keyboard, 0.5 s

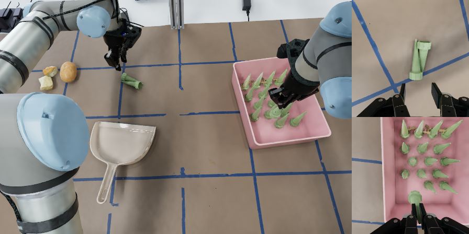R 289 608 314, 1 100 0, 99 -1 13, 10. L -248 711 557, -6 99 -16, -33 -17 -93, 48. Camera 797, -4 91 42, 100 5 0

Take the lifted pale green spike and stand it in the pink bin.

R> f76 w1 j1 x10 L> a2 f43 s7 x1
